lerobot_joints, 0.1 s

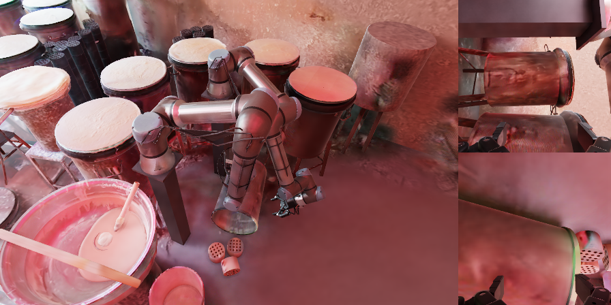R joints -120 16 38 -104 -125 134, -490 -5 245, 74 24 -63, -42 89 -15, 88. L joints 273 -19 115 -69 -4 -116, -270 -114 579, 13 -99 4, -3 3 100, 88. Camera -598 846 1602, 29 -62 -73, -91 -42 0
{"right_j1.pos": -119.8, "right_j2.pos": 16.0, "right_j3.pos": 37.7, "right_j4.pos": -104.1, "right_j5.pos": -124.8, "right_j6.pos": 134.2, "right_grip.pos": 100, "left_j1.pos": 273.4, "left_j2.pos": -18.6, "left_j3.pos": 114.8, "left_j4.pos": -68.5, "left_j5.pos": -4.1, "left_j6.pos": -116.3, "left_grip.pos": 100}

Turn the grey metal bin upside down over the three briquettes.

{"right_j1.pos": -117.7, "right_j2.pos": 20.0, "right_j3.pos": 35.7, "right_j4.pos": -107.3, "right_j5.pos": -125.6, "right_j6.pos": 138.3, "right_grip.pos": 100, "left_j1.pos": 286.2, "left_j2.pos": -16.4, "left_j3.pos": 111.7, "left_j4.pos": -60.5, "left_j5.pos": 22.6, "left_j6.pos": -119.4, "left_grip.pos": 100}
